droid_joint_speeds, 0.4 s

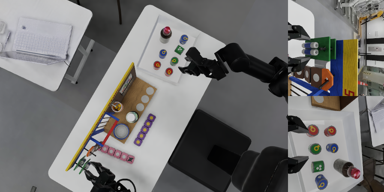R joints -3 -38 -2 -112 -84 67 -52, 462 -334 139, 58 -7 -82, -11 -99 0, 54. L joints -18 46 -16 -99 59 37 22, 618 339 226, 89 -3 -45, -3 -100 1, 40. Camera 523 4 1151, 4 -8 -100, -88 -48 0

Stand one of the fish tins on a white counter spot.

[-0.05, -0.07, 0.05, 0.03, 0.06, 0.04, 0.15, 0.49, 0.08, 0.04, 0.04, -0.07, 0.03, -0.01, 0.02, 0.62]
